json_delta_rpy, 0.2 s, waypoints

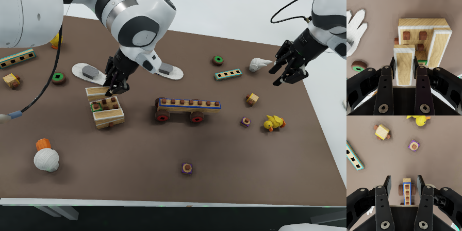R 481 -403 231, -1 18 -98, -100 0 1, 47. L 477 120 94, -19 46 -87, -92 -38 0, 31. Camera 8 11 714, 52 -15 -84, -2 -99 16

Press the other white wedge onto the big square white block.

{"right": {"position": {"x": -0.1, "y": 0.0, "z": 0.0}}, "left": {"position": {"x": -1.1, "y": -0.9, "z": -12.9}, "rotation": {"roll": -0.9, "pitch": -0.6, "yaw": -0.3}, "grip": 0.00}}
